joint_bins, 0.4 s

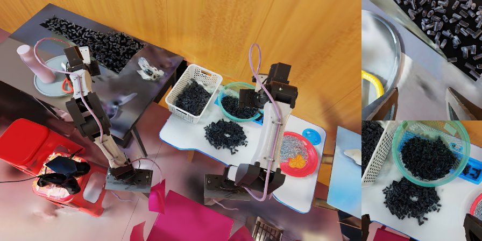R joints -13 74 91 -79 -7 -10, 274 -273 216, 47 2 -88, -1 -100 -2, 90. L joints 30 108 89 -24 9 9, 473 471 115, 71 22 -67, 30 -96 0, 46. Camera -181 -6 891, 46 2 -89, 7 -100 2

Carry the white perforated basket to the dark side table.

149 115 104 148 141 154 252 109 111 105 133 131 130 131
